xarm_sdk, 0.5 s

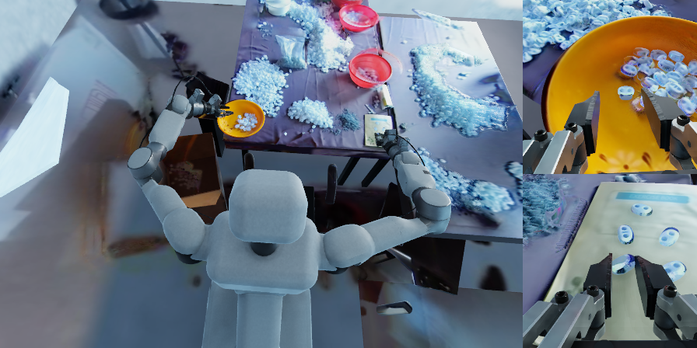R 700 -553 21, 84 10 -53, 12 -99 0, 21. L 751 217 75, 48 -63 -62, -80 -60 -1, 35. Camera -180 2 1174, 46 2 -89, 7 -100 1
right.set_servo_cartesian([700.0, -552.6, 21.5, 179.7, -58.1, 7.1])
right.set_gripper_position(182)
left.set_servo_cartesian([750.8, 217.0, 75.0, -179.5, -51.9, -53.4])
left.set_gripper_position(294)

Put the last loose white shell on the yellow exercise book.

right.set_servo_cartesian([698.2, -552.9, 22.9, 180.2, -57.8, 6.6])
right.set_gripper_position(290)
left.set_servo_cartesian([750.8, 217.0, 75.0, -179.5, -52.0, -53.5])
left.set_gripper_position(300)
